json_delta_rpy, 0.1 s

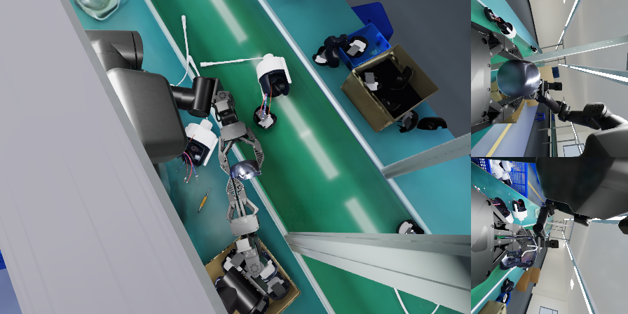R 211 -83 381, 0 100 -1, 98 0 18, 3. L 255 -73 377, 0 -100 1, -98 0 -18, 87. Camera 183 -213 1206, 6 23 -97, 97 -26 0

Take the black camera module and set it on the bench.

{"right": {"position": {"x": 0.7, "y": -0.1, "z": 0.5}, "grip": 0.40}, "left": {"position": {"x": -1.6, "y": -0.2, "z": -0.1}, "rotation": {"roll": 0.0, "pitch": -0.1, "yaw": -0.2}, "grip": 0.44}}
